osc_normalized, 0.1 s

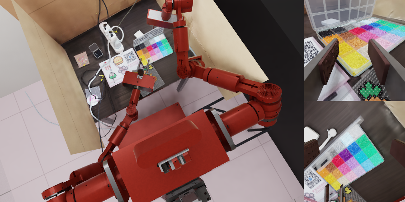R 547 -266 126, 17 -5 -98, -60 -80 -6, 94. L 468 -120 26, 76 -60 -24, -62 -79 0, 38. Camera 72 25 1142, 16 -7 -99, -43 -90 0

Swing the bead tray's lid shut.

[-0.050, -0.016, -0.011, -0.031, -0.005, 0.122, -1.00, 0.000, 0.000, 0.000, 0.000, 0.000, 0.000, 0.19]
